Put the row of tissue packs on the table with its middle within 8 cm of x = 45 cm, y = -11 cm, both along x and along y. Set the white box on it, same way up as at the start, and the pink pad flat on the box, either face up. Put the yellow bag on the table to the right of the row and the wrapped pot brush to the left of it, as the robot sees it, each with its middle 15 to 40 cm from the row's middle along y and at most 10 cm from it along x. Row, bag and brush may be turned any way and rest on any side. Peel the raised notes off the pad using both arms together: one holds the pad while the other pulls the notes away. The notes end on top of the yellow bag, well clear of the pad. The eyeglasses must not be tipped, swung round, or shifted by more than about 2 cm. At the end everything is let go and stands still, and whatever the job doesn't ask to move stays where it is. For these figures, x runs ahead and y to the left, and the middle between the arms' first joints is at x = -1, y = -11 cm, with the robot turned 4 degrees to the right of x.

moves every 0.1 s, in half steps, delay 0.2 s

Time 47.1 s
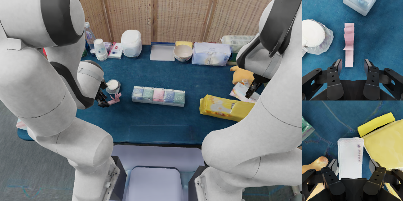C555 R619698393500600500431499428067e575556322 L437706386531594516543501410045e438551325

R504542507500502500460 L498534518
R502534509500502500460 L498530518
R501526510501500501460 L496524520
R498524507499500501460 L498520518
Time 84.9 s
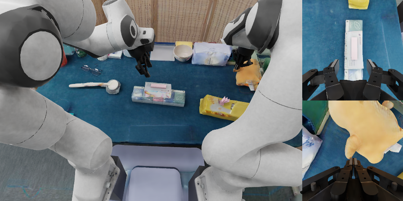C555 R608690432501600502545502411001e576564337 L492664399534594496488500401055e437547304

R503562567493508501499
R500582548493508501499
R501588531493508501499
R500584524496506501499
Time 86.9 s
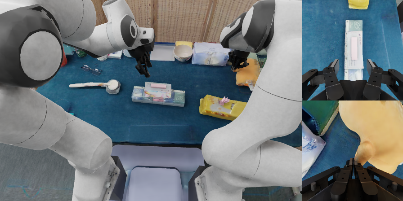C555 R608699437501600502553501415001e578569343 L492664399534594496488500401055e437547304

R484400482
R484404482
R483414483496502501499
R484424485496502501499
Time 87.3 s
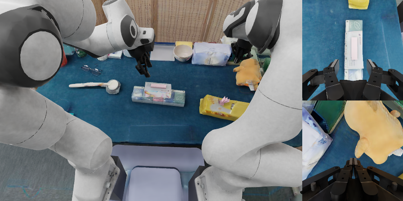C555 R607684436501600502553501416001e576564336 L492664399534594496488500401055e437547304

R485452486496504501499
R488476489493504501499
R489494491493504501499
R491504492493504501499
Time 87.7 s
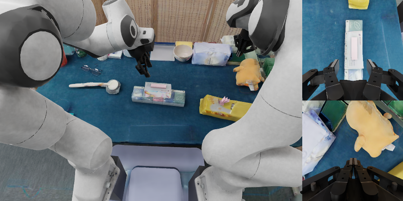C555 R606672435500600503554502416001e574560330 L492664399534594496488500401055e437547304

R490504495496504501499
R492504497496504501499
R492504497
R493502498
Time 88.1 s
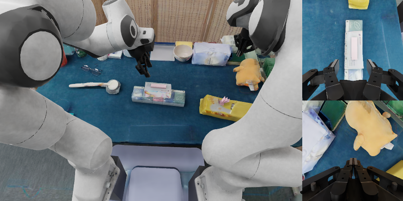C555 R605672434500600502554501416001e574559330 L492664399534594496488500401055e437547304

R493502498
R493502498
R493502498
R493502498
R493502498
R493502501
R494500503
R498500504
R501500504
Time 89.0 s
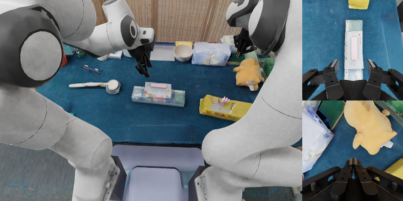C555 R604672434500600500553500415001e574559330 L492664399534594496488500401055e437547304

R501500504
R501500504
R501500504
R501500504
R501500504
R501500504
R504498504
R504498504
R504500504
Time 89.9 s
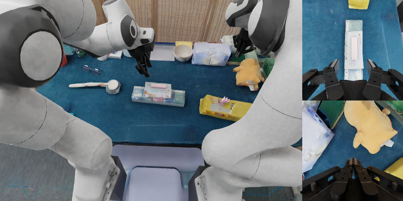C555 R604672434500600500553500415001e574559330 L492664399534594496488500401055e437547304

R504500504
R503502503
R503502503
R502522493
R501542483
R499568472
R499588466
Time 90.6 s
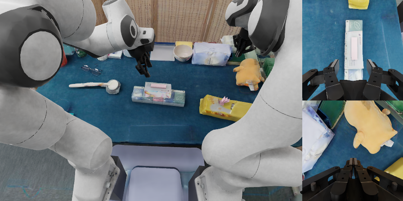C555 R604672434500600500552500415001e574559330 L492664399534594496488500401055e437547304

R499598463
R498602462
R500598467
R501592475
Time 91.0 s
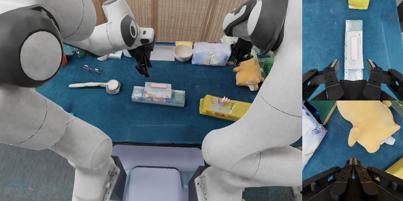C555 R603683428499600498552499415001e574560331 L492664399534594496488500401055e437547304

R505588485
R507586493
R509584498
R511584501
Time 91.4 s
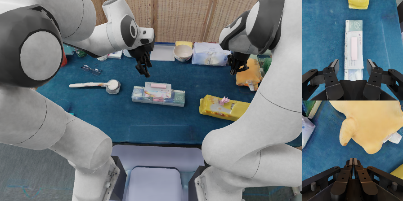C555 R602695424500600498552498415001e575562334 L492664399534594496488500401055e437547304

R516566497
R520548493
R523526490
R526512487
